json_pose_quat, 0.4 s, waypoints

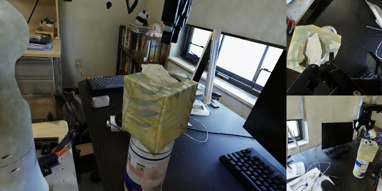R 348 38 405, -9 2 -100, 75 65 -6, 60. Camera 91 -337 467, 44 79 -43, 89 -43 13
{"arm": {"position": [0.348, 0.038, 0.405], "rotation": [0.046, -0.416, -0.908, 0.011], "gripper": 0.060}}

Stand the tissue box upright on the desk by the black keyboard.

{"arm": {"position": [0.353, -0.014, 0.403], "rotation": [0.050, -0.588, -0.804, 0.072]}}
